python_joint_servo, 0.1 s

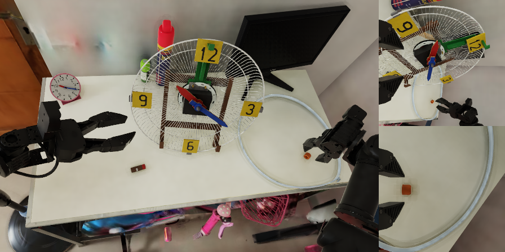R joints -32 -46 -23 -55 -92 77 -71, 433 -643 64, 15 -20 -97, -78 -63 1, 43. L joints -55 61 -56 -118 67 27 -20, 476 16 280, 35 -86 -36, -93 -37 0, 45. Camera 158 -11 893, 44 -20 -87, -15 -98 14
right.servo_j([-0.565, -0.807, -0.407, -0.964, -1.612, 1.342, -1.241])
right.gripper.move(0.043)
left.servo_j([-0.965, 1.071, -0.974, -2.054, 1.163, 0.465, -0.350])
left.gripper.move(0.045)

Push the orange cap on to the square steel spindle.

right.servo_j([-0.563, -0.809, -0.407, -0.964, -1.610, 1.335, -1.239])
right.gripper.move(0.044)
